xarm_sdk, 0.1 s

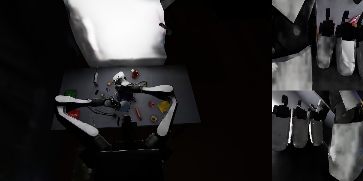R 478 48 107, -11 24 -97, -94 -35 2, 2, tips 40 87 66, 41 59 73, 24 76 9, 40 74 -4, 55 73 -17. L 337 72 24, 9 35 -93, -15 -92 -36, 0, tips 33 -83 68, 32 -56 70, 19 -71 12, 33 -72 -1, 47 -71 -13. Camera -169 -33 1194, 48 -3 -88, -4 -100 1
right.set_servo_cartesian([477.8, 47.6, 107.2, 179.0, 15.2, -69.8])
right.set_gripper_position(22)
right.move_thumb(40.2, 86.9, 66.1)
right.move_index(40.6, 58.7, 72.5)
right.move_middle(23.8, 75.8, 8.8)
right.move_ring(40.0, 74.4, -4.0)
right.move_little(54.9, 72.5, -16.8)
left.set_servo_cartesian([337.1, 72.3, 23.6, -159.1, -1.7, -9.8])
left.set_gripper_position(0)
left.move_thumb(33.4, -82.9, 67.7)
left.move_index(31.7, -56.2, 69.7)
left.move_middle(18.8, -71.1, 11.6)
left.move_ring(33.1, -72.0, -1.0)
left.move_little(47.2, -71.1, -13.4)

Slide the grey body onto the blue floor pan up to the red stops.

right.set_servo_cartesian([471.0, 45.4, 107.2, 179.1, 15.0, -69.7])
right.set_gripper_position(0)
right.move_thumb(40.3, 87.0, 66.1)
right.move_index(40.7, 58.6, 72.6)
left.set_servo_cartesian([325.9, 79.0, 14.4, -158.2, 0.6, -10.4])
left.move_thumb(33.4, -83.5, 68.0)
left.move_index(31.7, -55.8, 69.9)
